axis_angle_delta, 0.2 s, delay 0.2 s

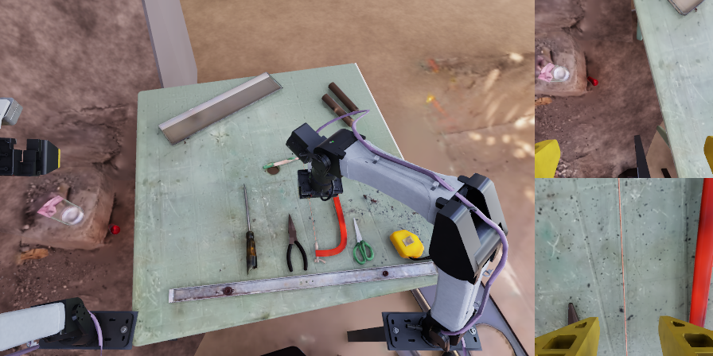R 322 -141 84, 15 0 -99, 7 -100 1, 37. L 278 441 313, 48 1 -88, -1 -100 -1, 94. Camera -26 -18 782, 49 0 -87, 0 -100 0

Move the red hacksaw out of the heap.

right position: 5.1 -3.1 0.1; rotation: 0.32 0.62 0.72 2.0; gripper: 3.8
left position: 0.0 0.0 0.0; rotation: -0.04 -1.00 0.09 0.1
